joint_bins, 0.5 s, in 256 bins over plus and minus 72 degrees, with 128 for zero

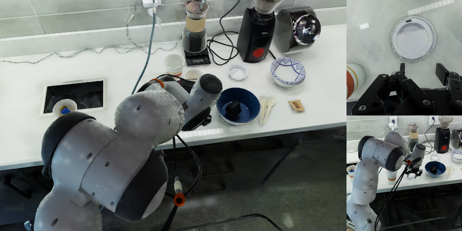R joints -24 16 19 -126 13 146 143, 580 -17 41, 11 21 -97, 38 -91 -16, 55. Camera 60 -225 972, 48 25 -84, 47 -88 0

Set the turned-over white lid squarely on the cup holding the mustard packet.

138 133 122 131 102 127 121 255
